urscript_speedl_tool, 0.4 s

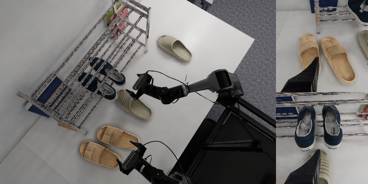R -19 1013 330, -69 57 45, 56 1 83, 98. L -54 999 -21, -64 59 49, 60 0 80, 99. Camera 1193, 0 96 27, 100 0 0

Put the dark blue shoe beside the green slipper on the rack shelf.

speedl(in_tool([-0.001, 0.000, -0.002, 0.00, 0.00, 0.00]), a=5) # right
rq_move(0) # right
speedl(in_tool([0.000, 0.000, 0.000, 0.00, 0.00, 0.00]), a=5) # left
rq_move(0) # left
